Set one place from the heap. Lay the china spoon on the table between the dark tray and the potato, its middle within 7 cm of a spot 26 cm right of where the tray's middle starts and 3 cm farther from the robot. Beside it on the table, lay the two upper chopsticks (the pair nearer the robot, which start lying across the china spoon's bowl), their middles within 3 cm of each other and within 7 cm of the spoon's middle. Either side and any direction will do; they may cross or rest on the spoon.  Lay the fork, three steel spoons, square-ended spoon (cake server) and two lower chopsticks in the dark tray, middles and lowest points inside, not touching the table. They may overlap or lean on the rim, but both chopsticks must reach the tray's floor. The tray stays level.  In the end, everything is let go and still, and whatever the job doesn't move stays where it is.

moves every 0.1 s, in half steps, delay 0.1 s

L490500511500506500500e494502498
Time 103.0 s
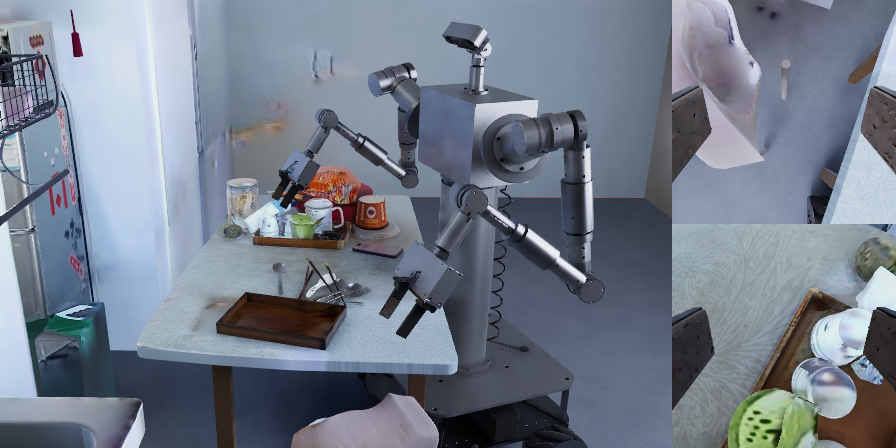C521 R457674779447582480464500593078e564666823 L532673573446582482467499594078e642666605

R503504499 L466508547503520499500e477506492
R503506499 L431508594502538501500e453510483
R503504499 L407506638499556502500e428512476
R503502499 L396502677495572502500e405512469
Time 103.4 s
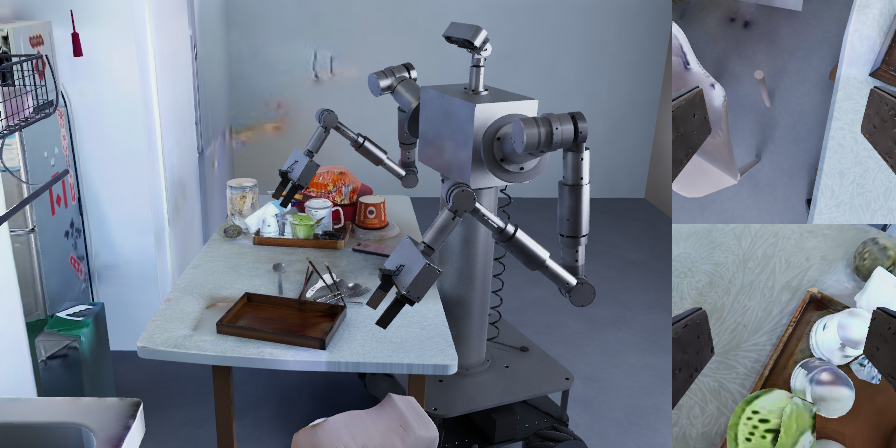C521 R457674779447582480464500593078e564666823 L521673587442581494488499599078e635668602

R503502497 L399496710490586503500e383508465
R503504499 L414494733486596503500e364498465
R501504498 L440496738480602503500e352486469
L474506733473606503500e346472473
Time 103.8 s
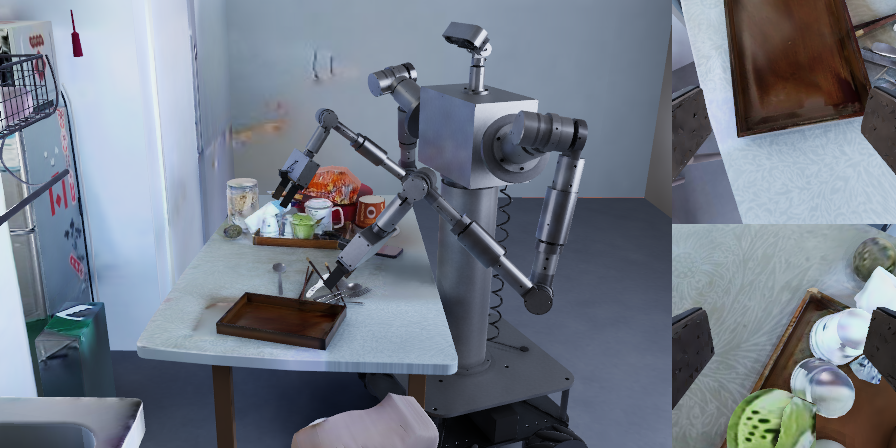C521 R457674779447582480464500593078e564666823 L501672634446581525553509585078e609668595

L499516711468606505500e344456479
L517530675462602505500e345440488
L525540635456596503500e344424496
L523550587452588502500e354412504
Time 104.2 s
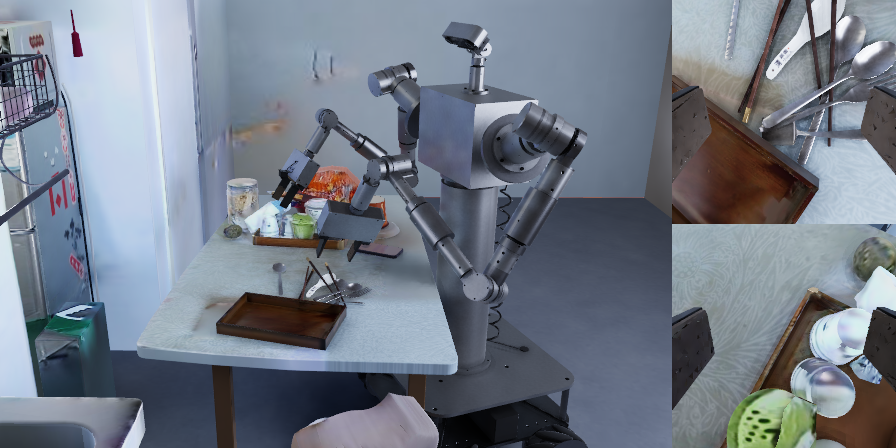C521 R457674779447582480464500593078e564666823 L502677676470588537595526517078e577657591

L516552544451578499500e368404511
L500546511451568499500e383398517
L487540484454556498500e401398521
L474528467458542497500e420404522
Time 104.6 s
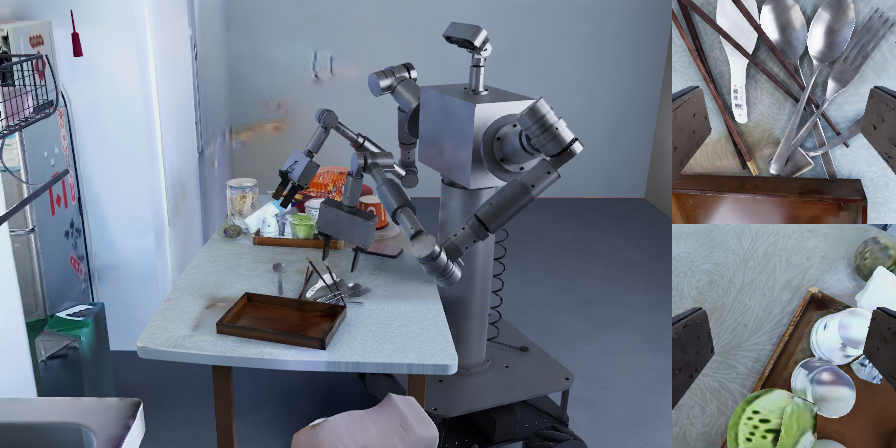C521 R457674779447582480464500593078e564666823 L504688685486598515586519454078e550637593

L468514459465534498500e437414521
L468506460471524498500e454430519
L474502467477516498500e468448516
L486500480487508500500e483470511
